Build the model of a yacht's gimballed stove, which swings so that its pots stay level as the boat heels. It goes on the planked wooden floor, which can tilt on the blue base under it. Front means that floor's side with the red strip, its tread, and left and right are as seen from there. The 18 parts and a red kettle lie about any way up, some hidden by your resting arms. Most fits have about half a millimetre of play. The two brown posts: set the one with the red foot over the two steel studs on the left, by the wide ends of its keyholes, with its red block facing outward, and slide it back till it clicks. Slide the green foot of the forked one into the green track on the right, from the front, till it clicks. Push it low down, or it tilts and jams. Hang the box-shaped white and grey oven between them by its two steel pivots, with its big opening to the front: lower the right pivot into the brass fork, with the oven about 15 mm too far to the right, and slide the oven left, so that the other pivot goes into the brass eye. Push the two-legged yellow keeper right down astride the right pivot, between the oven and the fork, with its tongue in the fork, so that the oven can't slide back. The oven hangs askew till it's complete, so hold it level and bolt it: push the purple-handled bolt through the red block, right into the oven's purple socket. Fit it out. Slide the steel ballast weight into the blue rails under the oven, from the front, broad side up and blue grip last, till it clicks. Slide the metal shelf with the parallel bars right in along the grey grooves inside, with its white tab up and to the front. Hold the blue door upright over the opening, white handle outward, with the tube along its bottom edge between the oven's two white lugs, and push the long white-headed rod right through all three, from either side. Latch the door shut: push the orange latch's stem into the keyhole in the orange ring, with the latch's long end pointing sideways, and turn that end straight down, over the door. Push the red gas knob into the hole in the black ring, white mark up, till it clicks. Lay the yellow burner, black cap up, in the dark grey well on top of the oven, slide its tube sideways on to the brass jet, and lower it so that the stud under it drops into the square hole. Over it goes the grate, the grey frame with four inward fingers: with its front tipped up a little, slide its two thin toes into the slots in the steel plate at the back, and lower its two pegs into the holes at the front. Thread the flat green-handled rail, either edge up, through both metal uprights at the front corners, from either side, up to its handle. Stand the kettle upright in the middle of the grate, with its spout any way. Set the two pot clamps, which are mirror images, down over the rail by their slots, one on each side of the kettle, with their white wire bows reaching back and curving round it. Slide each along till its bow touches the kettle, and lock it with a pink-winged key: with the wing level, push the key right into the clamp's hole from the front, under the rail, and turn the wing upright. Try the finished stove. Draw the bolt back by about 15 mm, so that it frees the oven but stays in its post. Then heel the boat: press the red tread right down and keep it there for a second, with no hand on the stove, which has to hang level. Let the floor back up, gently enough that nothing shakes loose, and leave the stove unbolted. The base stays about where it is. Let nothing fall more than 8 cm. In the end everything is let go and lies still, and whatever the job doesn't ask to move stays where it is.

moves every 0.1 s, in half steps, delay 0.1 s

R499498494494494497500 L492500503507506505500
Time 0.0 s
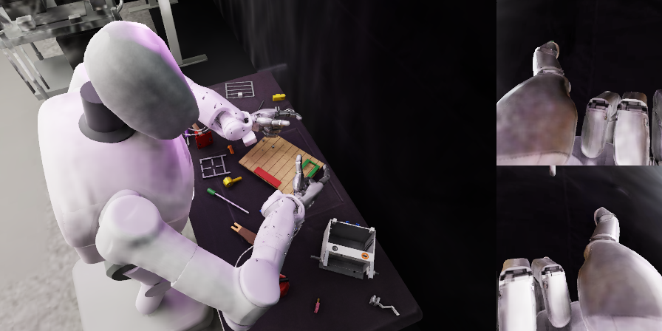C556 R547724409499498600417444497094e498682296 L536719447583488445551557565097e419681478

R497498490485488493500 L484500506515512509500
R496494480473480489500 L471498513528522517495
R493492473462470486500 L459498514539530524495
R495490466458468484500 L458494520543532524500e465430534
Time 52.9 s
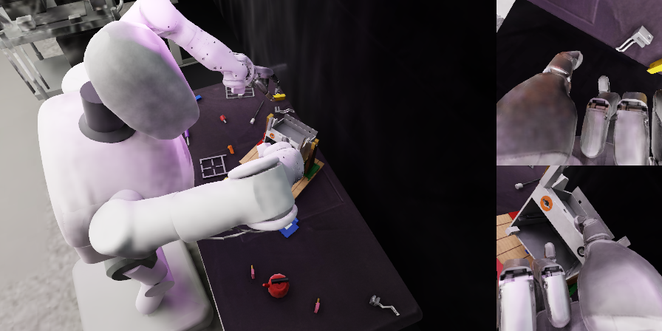C556 R524717423490520598517404521045e503627328 L523728494544587479522513597036e430636479

L500570580517466488500e537568486
L502572580517468488500
L500572580517468486500
L500572578517468486500
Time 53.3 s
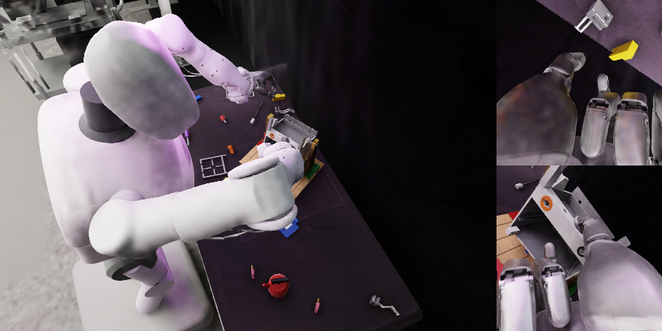C556 R524717423490520598517404521045e503627328 L524742512555583503497499600030e436651476

L499556556513476491500
L499538534508484495500
L500518516504492498500
L498508502
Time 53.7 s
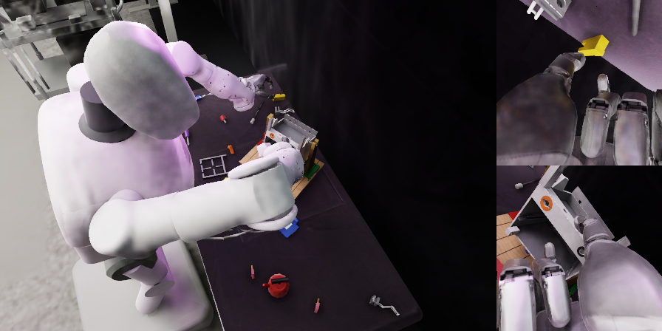C556 R524717423490520598517404521045e503627328 L524752523559579519481491598030e440667471

hold
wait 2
L504508500
L506512499
L506514497
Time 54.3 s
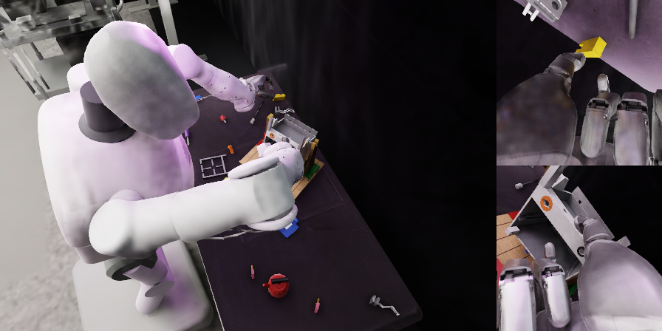C556 R524717423490520598517404521045e503627328 L524753524559579520480491598030e440669470

L506514499
L506514497500502500500
L506512497
L502506500
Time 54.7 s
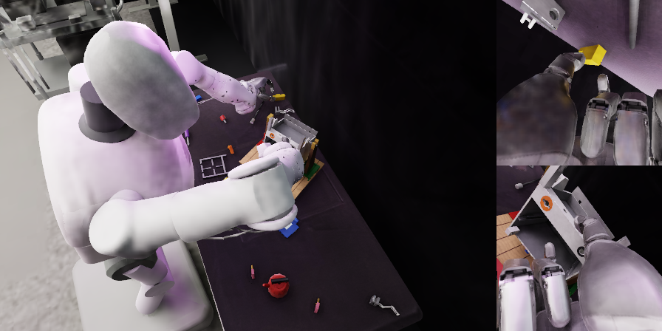C556 R524717423490520598517404521045e503627328 L525756524559579519481491598030e441673467

L502506500500502500494
L502508500500500500494
L504508498
L504508500
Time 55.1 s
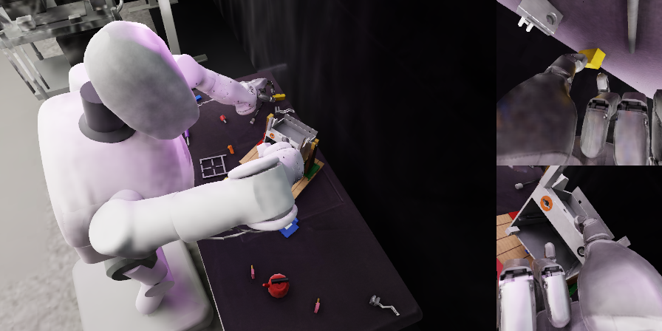C556 R524717423490520598517404521045e503627328 L526757524559578519481490598025e442675466

L502508500
L502508500
L502508500
L502508500
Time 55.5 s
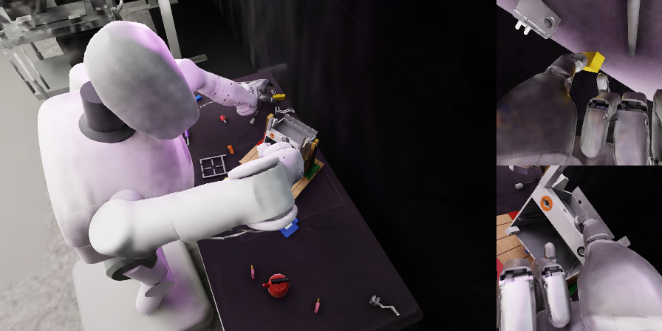C556 R524717423490520598517404521045e503627328 L526758524559579519481490598025e442678464

L502504500
L502504498
L504506500
L504508500
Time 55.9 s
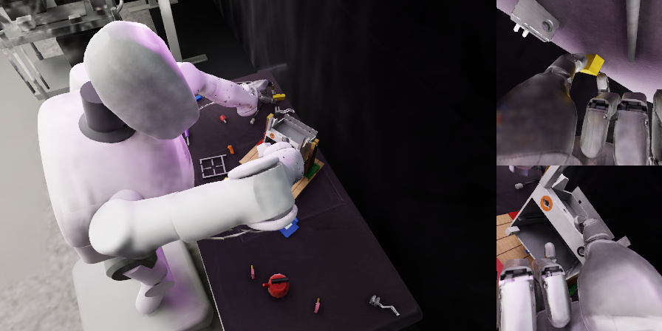C556 R524717423490520598517404521045e503627328 L527759524559578519481490598025e442680462

L502508498
L502506498
hold
hold
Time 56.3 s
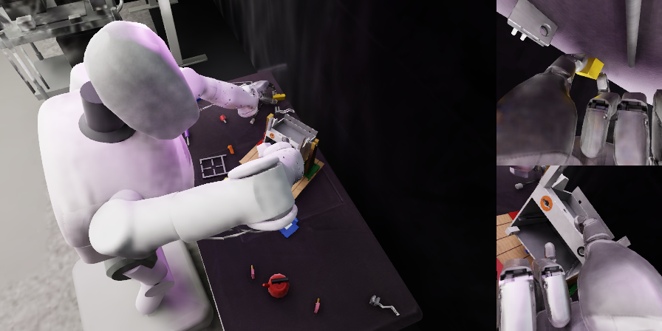C556 R524717423490520598517404521045e503627328 L527760524559579519481490598025e442683460

hold
hold
L500500500500502500481
L500500500500502500481
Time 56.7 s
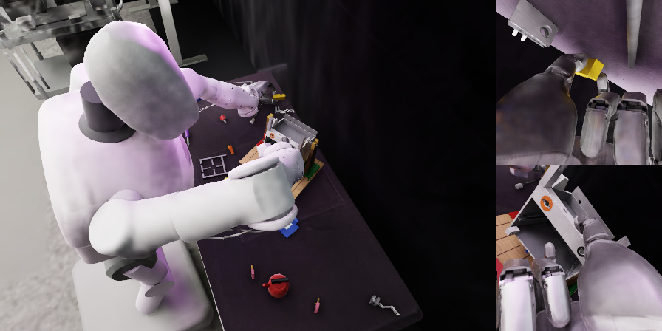C556 R524717423490520598517404521045e503627328 L527760524559579519481491598019e442683460

hold
hold
hold
L498494500
L496490498
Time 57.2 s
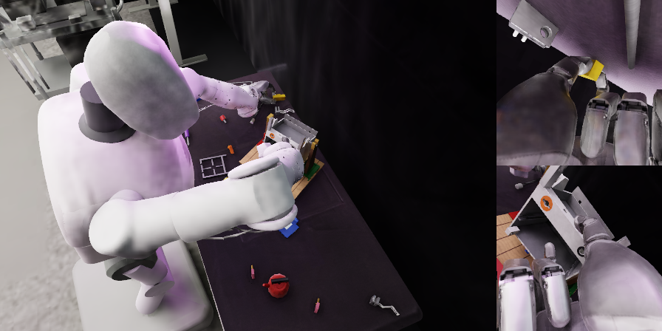C556 R524717423490520598517404521045e503627328 L527760524559579518482491598012e442682461

L490480499
L488474497
L484462498
L481458494
